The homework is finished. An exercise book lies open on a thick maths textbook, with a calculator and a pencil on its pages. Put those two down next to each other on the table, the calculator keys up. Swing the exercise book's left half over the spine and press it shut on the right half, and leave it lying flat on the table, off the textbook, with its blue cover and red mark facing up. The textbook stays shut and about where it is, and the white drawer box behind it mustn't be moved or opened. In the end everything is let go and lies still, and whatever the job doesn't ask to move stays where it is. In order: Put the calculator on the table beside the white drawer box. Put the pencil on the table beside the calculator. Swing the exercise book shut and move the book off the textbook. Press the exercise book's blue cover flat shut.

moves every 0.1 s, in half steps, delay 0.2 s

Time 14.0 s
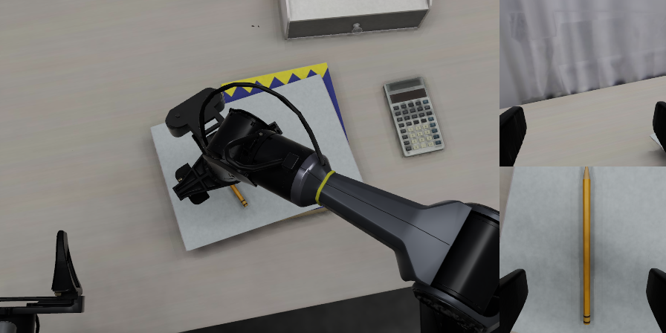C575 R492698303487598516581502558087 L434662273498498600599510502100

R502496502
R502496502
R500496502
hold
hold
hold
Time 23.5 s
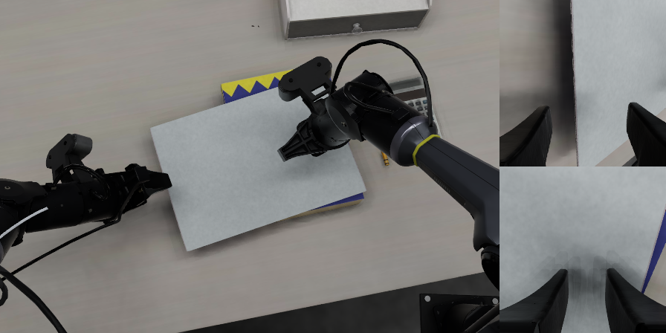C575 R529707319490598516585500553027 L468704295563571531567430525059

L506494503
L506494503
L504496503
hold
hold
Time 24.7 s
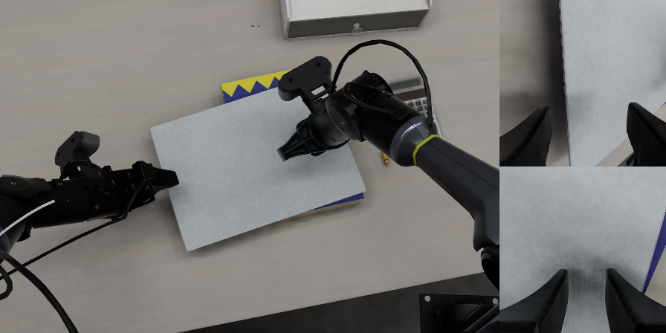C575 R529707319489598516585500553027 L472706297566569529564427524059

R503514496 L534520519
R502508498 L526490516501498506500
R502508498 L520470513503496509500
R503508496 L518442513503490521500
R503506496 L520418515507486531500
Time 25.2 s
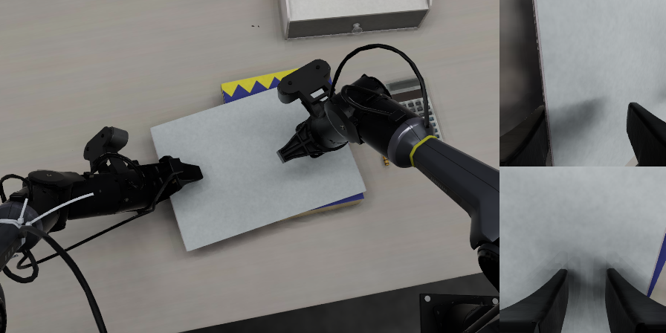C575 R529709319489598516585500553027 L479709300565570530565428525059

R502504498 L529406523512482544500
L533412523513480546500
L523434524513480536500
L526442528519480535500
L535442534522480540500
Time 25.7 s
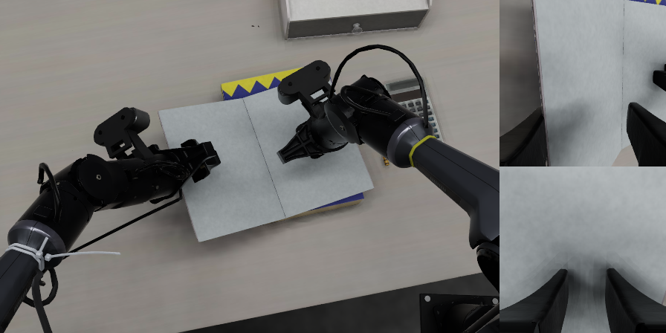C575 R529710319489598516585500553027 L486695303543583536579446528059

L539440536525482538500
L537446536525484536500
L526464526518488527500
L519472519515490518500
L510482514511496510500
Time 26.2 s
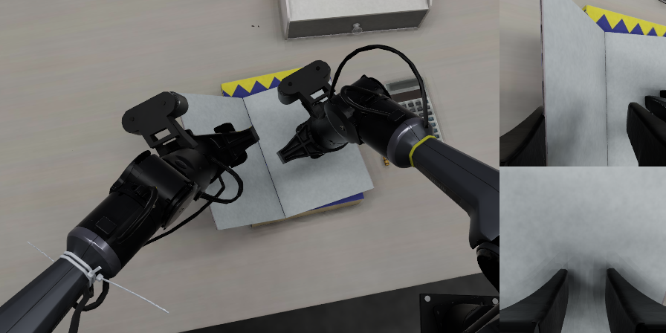C575 R529710319489598516585500553027 L492686308516586549588465533059

L506486511508500503500
L507490509506502501500
L507490507506502501500
L505490507506502499500
L505492505506502499500
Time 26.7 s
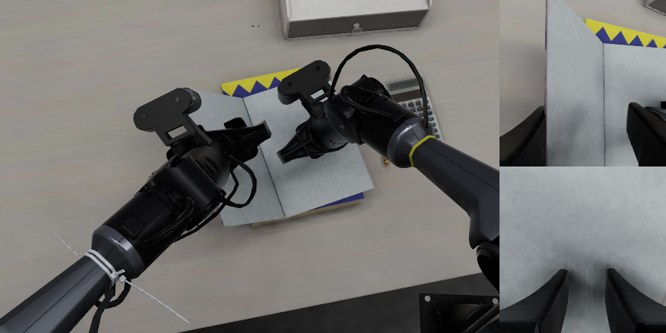C575 R529710319489598516585500553027 L493685309511585551588468534059

L505492505
L507492505
L506494503
L506496503
L504496503
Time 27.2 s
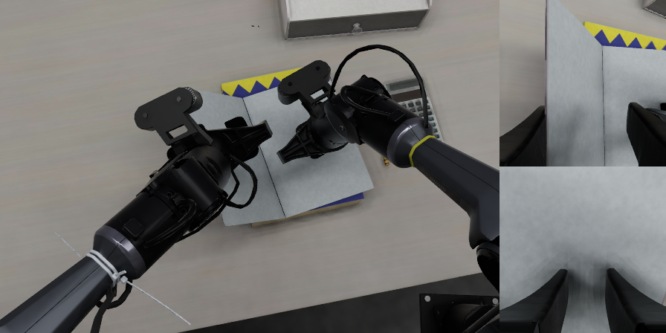C575 R529710319489598516585500553027 L493685309511584553589468533059

hold
hold
hold
L500498498500500500460
L500498498500500500460
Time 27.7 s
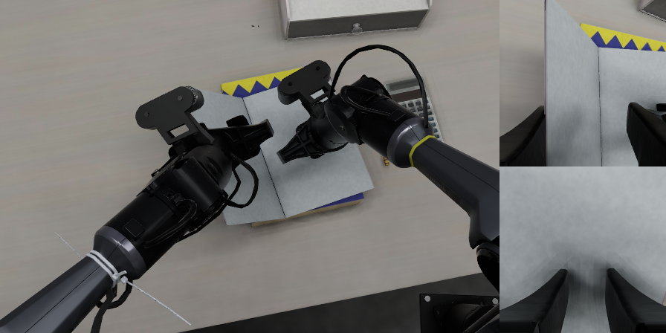C575 R529710319489598516585500553027 L493684310512584553589467533059

L500500498500500500460
L498502500500500500475
L498502500500500500491
L492506497
L489508494495500507500
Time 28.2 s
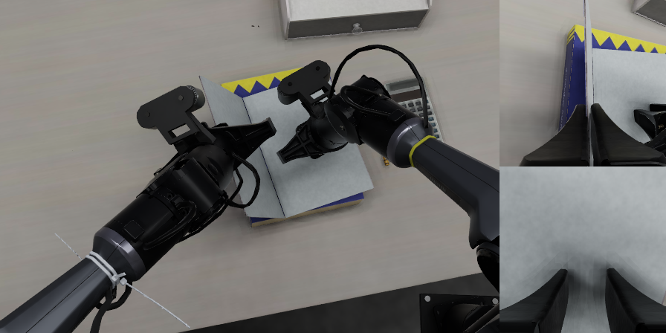C575 R529710319489598516585500553027 L495683310515582555587463532003

L489508494495500507500
L489508494497500506498
R504478501 L491508495497500506498
R510456501 L491508495497500506498
R536426503504504501500 L493506495
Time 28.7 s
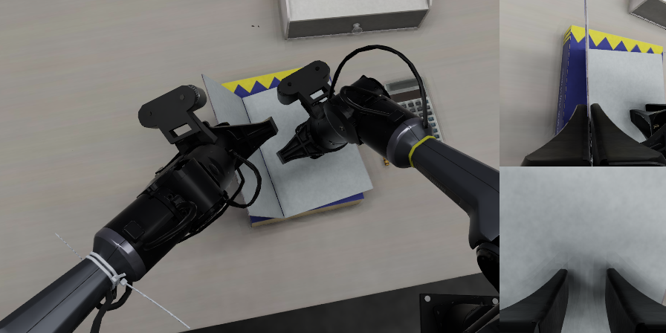C575 R529710319489598516585500553027 L495683310514582555588464532003

R559396511509508505500 L494508497
R593398512519514511500 L496500499
R618416508525518512500 L496494499
R629438501527520512500 L498486500
R627446501527520512500 L500480500
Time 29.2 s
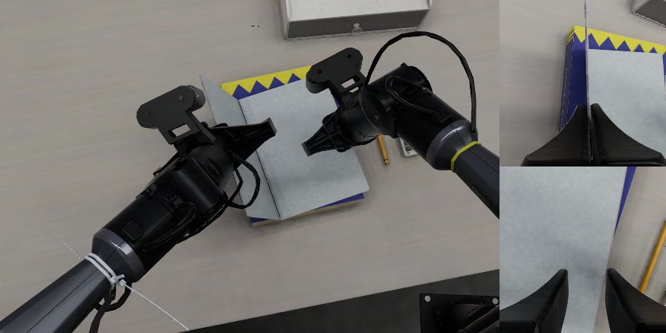C575 R543696318490598519588500547027 L494682310513583554589466531003

R606452506527516512500 L504476501
R590456507525514512500 L508472503501498494498
R566462508521510509500 L511470506501496490499
R547466509517506507500 L517470507504496488499
R525474510514504504500 L519472509506496487499
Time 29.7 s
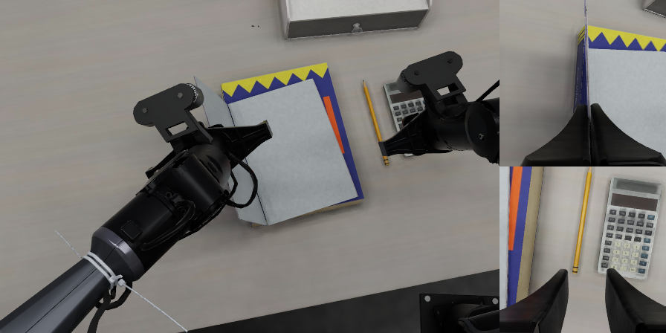C575 R565690317487594531593501536027 L492681308508586551591473531003

R511478510512502502500 L521474511506496485499
R505480509512500502500 L523474511506496485499
R503480509510500501500 L523474511508498485499
R502480510510500501500 L523474511508498485499
R501482510510502501500 L521478511508498485499
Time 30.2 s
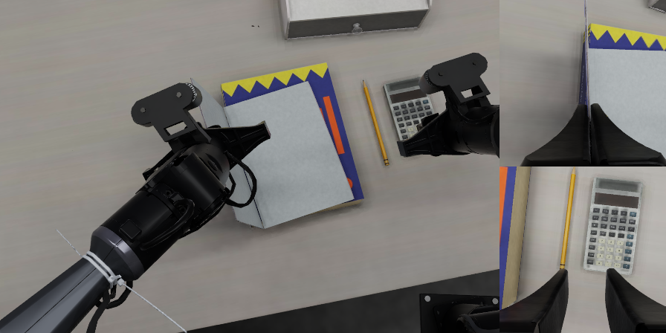C575 R568689316486593534594501535027 L491681308507586550591474532003

R501484510508502501500 L519480511506498487499
R501488508506500501500 L515484510505498491499
R499494504 L507492505
R500496502
R500496502
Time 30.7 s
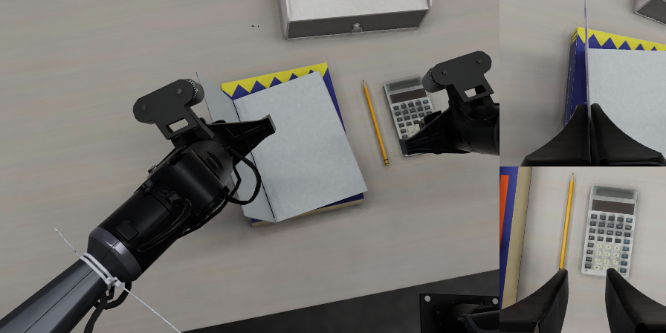C575 R568687317486592537594500535027 L494678309511584553589468532003

hold
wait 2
L460502498500504502499
L422502494
L380504492500508502499
L358506487498508500499
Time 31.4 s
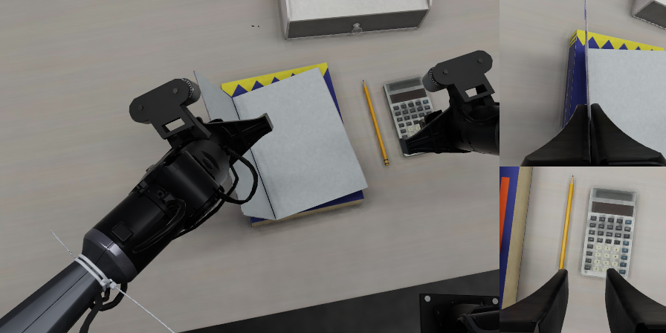C575 R568687318486592537594500535027 L489677309512584554589467532003

L350508486498512500499
L351506484498512500499
L354506486500514500499
L355506484500514498499
L365524484498516502499
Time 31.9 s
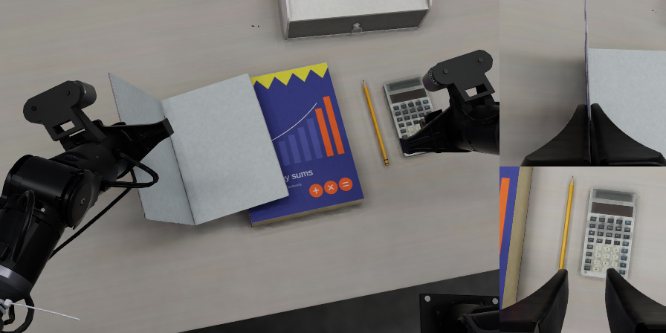C575 R568687318486592538594500535027 L457677308514583553590467528003

L379542482493520503499
L433572490493522509499
L481598495490524513499
L524592500488516527499
L544572505488508539499
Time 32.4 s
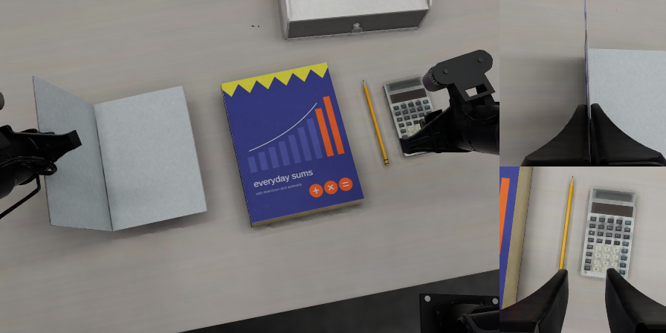C575 R568687318486592538594500535027 L435685306516585551594472517003

L553540508491502549499
L553522508490498555499
L554516506489498559499
L552520506487496563499
L548526503487494563499
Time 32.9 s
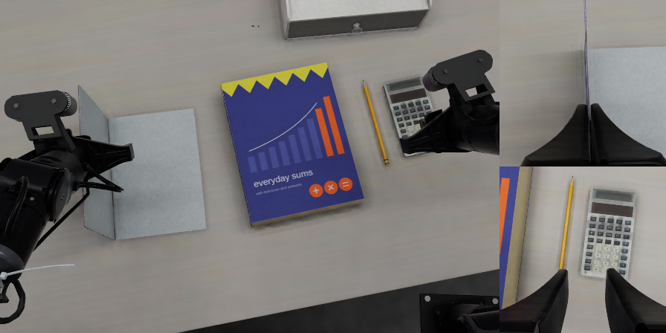C575 R568687318486592538594500535027 L446692308490588547599504513003

L544530501487494563499
L533532499487494557499
L525534498488494551499
L515530494490494539499
L507526495491494531499
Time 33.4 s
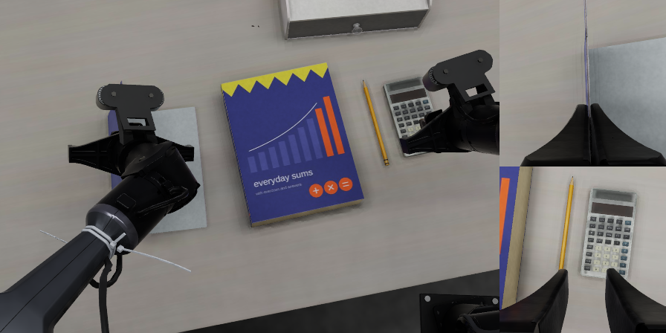C575 R568687318486592538594500535027 L458695311458580543590541512002

L497522493493494519499
L491520493494496511499
L487518492495496507499
L487516492495496507499
L487516492495496507499
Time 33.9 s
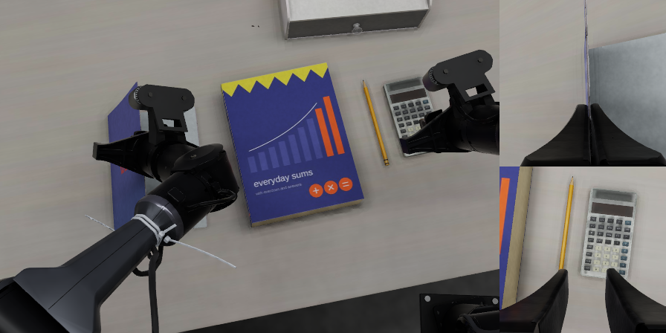C575 R568687318486592538594500535027 L460696311450576542586550511002

L487516492495496507499
L487516492495496507499
L487514492495496505499
L485514492495496505499
L485514492495496505499
L485514492495496505499
L487514492495496505499
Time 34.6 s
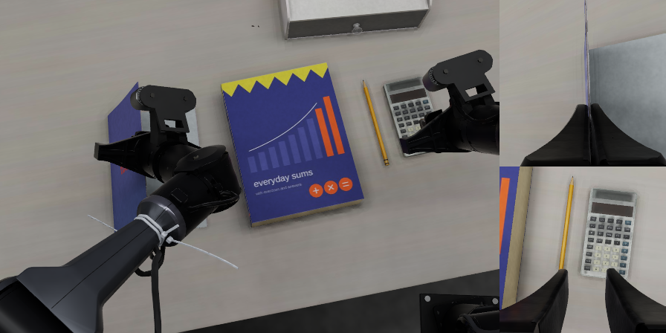C575 R568687318486592537594500535027 L460696311449575542585551511002

L487512492495496503499
L487512490495496503499
L487512490493496503499
L489512490493496503499
L489512492495496503499
L489512492495496503499
L489512490493496503499
L489512490493496503499
L487512490493496503499
L503516482493494493540
L516522474490492484540
L542530474489492468540
L569526484490494456528
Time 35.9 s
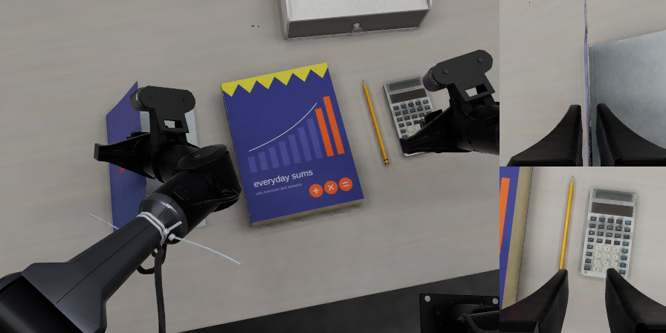C575 R568687318486592537594500535027 L459699309448577538585551512033

L579526498490496446514
L582522508488496442505
L571520513489498440500
L561518513489500438500
L551514512492502442500
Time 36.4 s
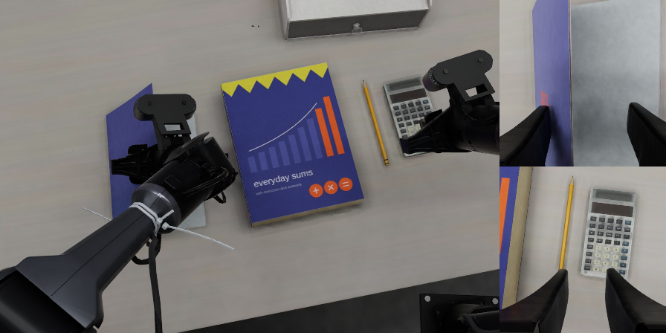C575 R568687318486592537594500535027 L470707307472593526596524516060

L543510510494504447500
L539520508497504463500
L539530510501504478500
L533534509506504489500
L529534506505506495500
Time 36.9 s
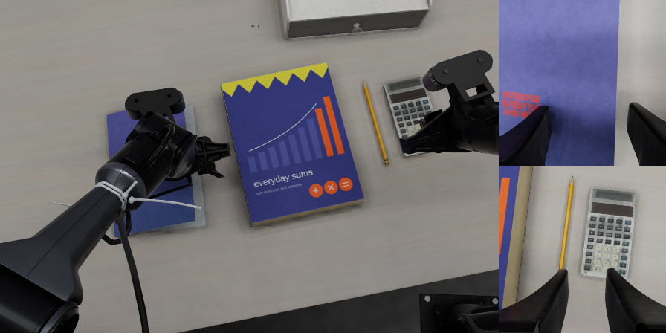C575 R568687318486592537594500535027 L476714308500598518598497518060

L523524506505506495500
L521518505505504495500
L519514505507504495500
L519512505507504495500
L519508505505504497500
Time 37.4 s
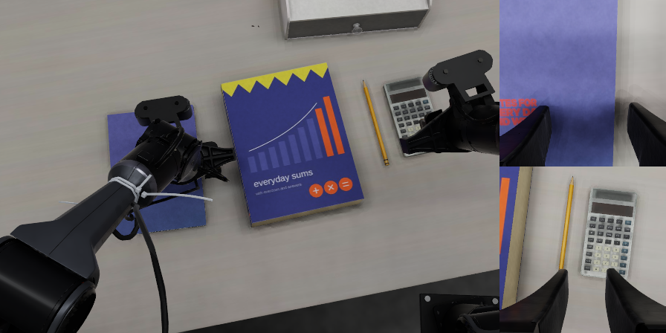C575 R568687318486592537594500535027 L477722308501598518598496517060

L519506505505504497500
L519506505505506497500
L519506505505506497500
L519506505505506497500
L519506505505506497500
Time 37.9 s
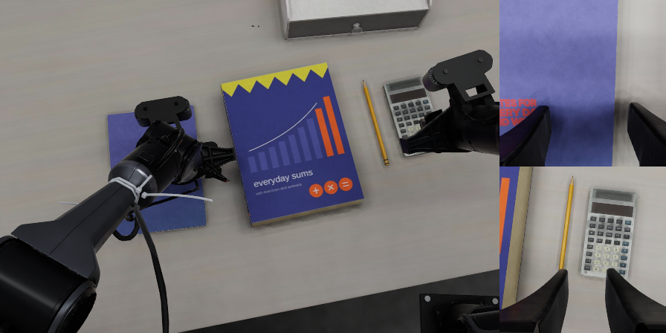C575 R568687318486592537594500535027 L477721308501598519598496518060

L519506505505506497500
L519506505505506497500
L519506505505506497500
L519506505505506497500
L519506505505506497500
L519506505505506497500
L519506505505506497500
L519482505505506497500
L519456505505506497500
L506416489512506500500
L492376474520506503500
L467362451529504506500
L445372433535504511500
L444396431534502513500
L450410440531502511500
L466430458525504508500
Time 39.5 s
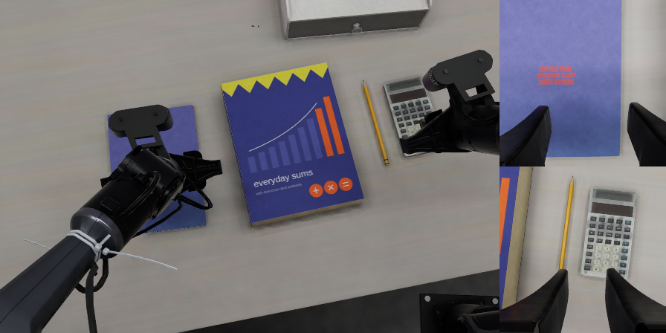C575 R568687318486592537594500535027 L470700298496594534599498517060

L474444468519504505500
L489464482514504504500
L497476491508504501500
L504482499506504501500
L506484499504504499500
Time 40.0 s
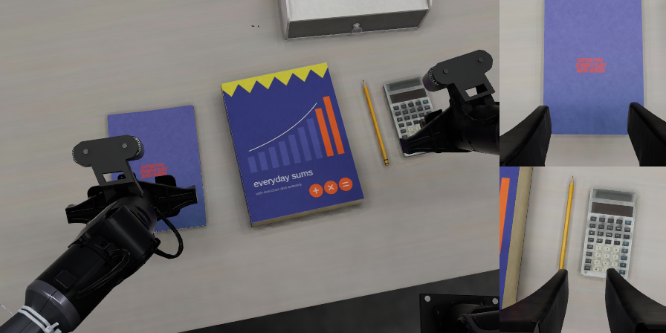C575 R568687318486592537594500535027 L464692292491589544598501517060

L504484499504504499500
L504484499504506499500
L504486499
L504492499
L502496498
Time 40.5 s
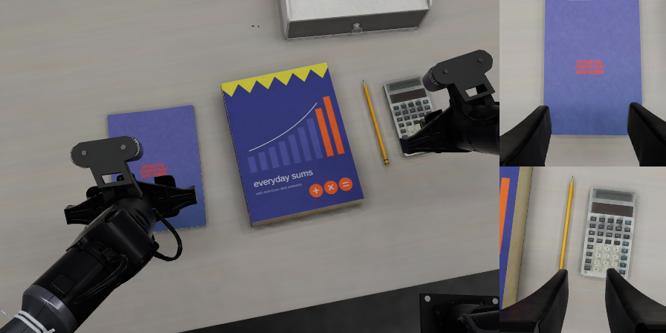C575 R568687318486592537594500535027 L464690293492589546599500516060

hold
hold
hold
hold
hold
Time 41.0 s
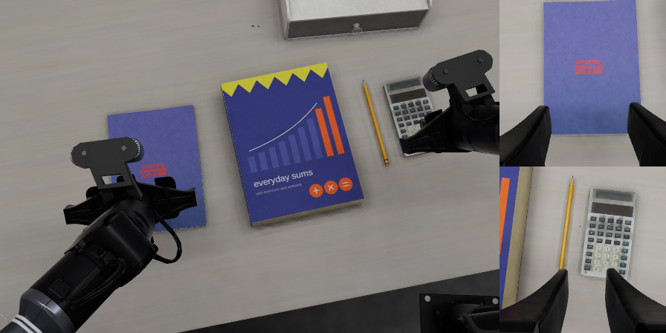C575 R568687318486592537594500535027 L464690292493589546599500515060

hold
hold
hold
hold
hold
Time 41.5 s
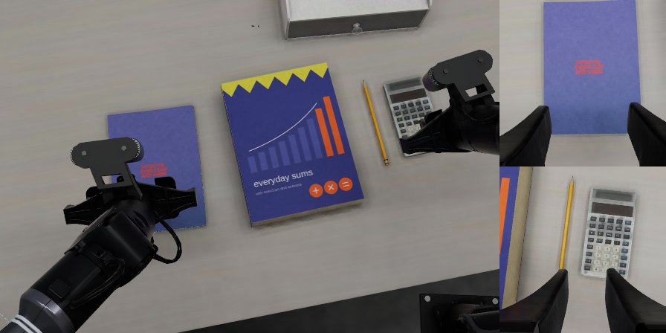C575 R568687318486592537594500535027 L464690292493589546599500515060

hold
hold
hold
hold
hold
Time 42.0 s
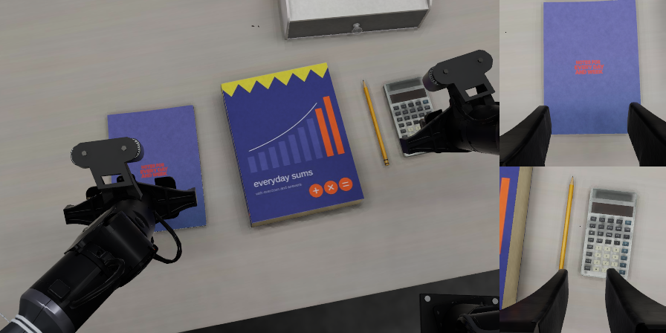C575 R568687318486592537594500535027 L464690292493589546599500515060

done
